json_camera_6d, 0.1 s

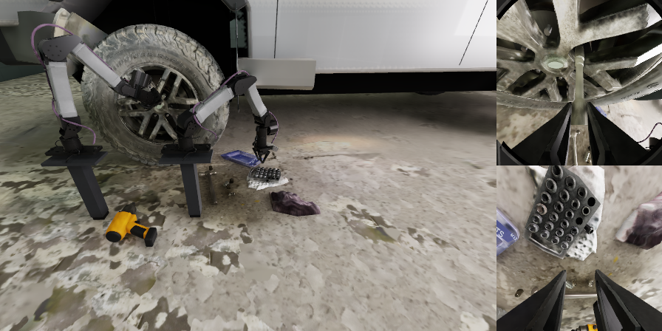R 71 -33 1296, 0 90 44, 39 41 -82, 39. L -476 -341 1224, 18 -8 98, 84 -51 -19, 21. Camera 789, 0 -86 -51
{"right": {"position": [0.071, -0.033, 1.296], "rotation": [0.919, -0.176, 0.353, 0.395, 0.408, -0.823], "gripper": 0.039}, "left": {"position": [-0.476, -0.341, 1.224], "rotation": [-0.514, -0.857, 0.027, 0.839, -0.509, -0.193], "gripper": 0.021}}

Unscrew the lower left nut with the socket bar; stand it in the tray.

{"right": {"position": [0.036, -0.071, 1.277], "rotation": [0.951, -0.040, 0.308, 0.294, 0.430, -0.853], "gripper": 0.040}, "left": {"position": [-0.472, -0.360, 1.220], "rotation": [-0.714, -0.695, 0.089, 0.635, -0.696, -0.336], "gripper": 0.000}}
